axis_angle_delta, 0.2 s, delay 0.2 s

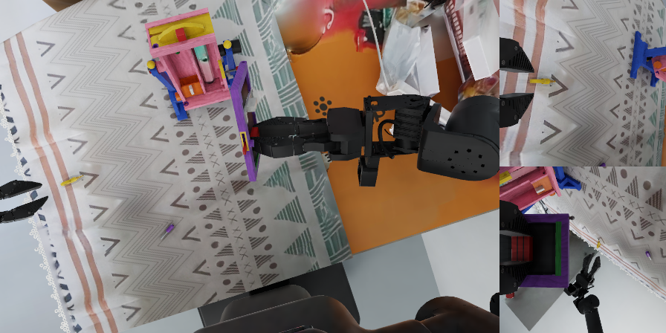R 311 -92 218, 27 94 -22, -58 34 74, 32. L 353 418 57, 10 -71 -70, -99 -15 0, 27. Camera 271 -55 808, -1 -1 -100, -31 -95 1

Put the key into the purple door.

right position: 0.0 0.0 0.0; rotation: 0.66 0.62 -0.42 0.1; gripper: 0.0
left position: 0.8 -3.1 -2.7; rotation: 0.91 -0.11 0.40 0.3; gripper: 2.2
